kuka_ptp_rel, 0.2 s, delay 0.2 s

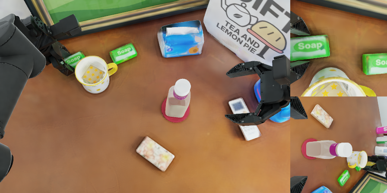R joints -32 -81 55 -113 -44 7 43, 388 -190 179, 14 75 -65, 98 -17 0, 108. L joints -55 23 -53 -45 -15 28 -67, 578 245 14, 8 -25 -97, -94 -33 1, 57. Camera 158 19 878, 32 -2 -95, -6 -100 0

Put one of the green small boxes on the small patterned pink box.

R: GRIP(107.6)
L: PTP_REL {A1 0.17, A2 0.29, A3 0.06, A4 -0.71, A5 -0.01, A6 0.21, A7 -0.08}
L: GRIP(29.7)
